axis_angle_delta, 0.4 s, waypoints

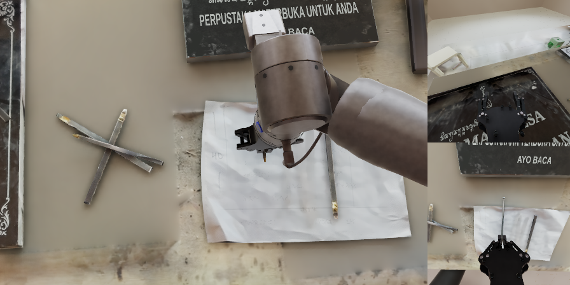R 320 -263 47, 1 1 -100, 3 -100 -1, 4. L 475 342 138, 80 -20 -57, -26 -96 -2, 70. Camera 150 -172 757, 24 -3 -97, -6 -100 1

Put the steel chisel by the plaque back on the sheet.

right position: -5.0 -0.1 -2.8; rotation: 0.07 0.32 -0.95 2.1; gripper: 0.0
